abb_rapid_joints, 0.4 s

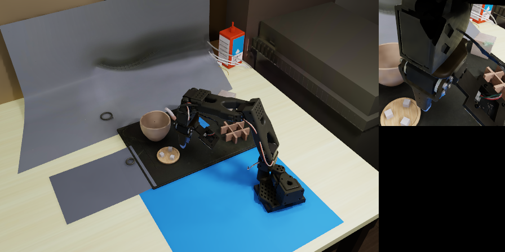R joints -43 27 -22 79 93, 181 179 53, 7 5 -100, 69 -72 1, 17. Camera -517 393 758, 71 -23 -66, -31 -95 0
MoveAbsJ [-43.2,26.9,-21.9,79.2,93.2], vmax, fine, tool0;
g_MoveTo 17.3;

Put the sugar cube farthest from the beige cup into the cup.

MoveAbsJ [-47.5,33.5,-31.8,81.6,94.3], vmax, fine, tool0;
g_MoveTo 17.7;
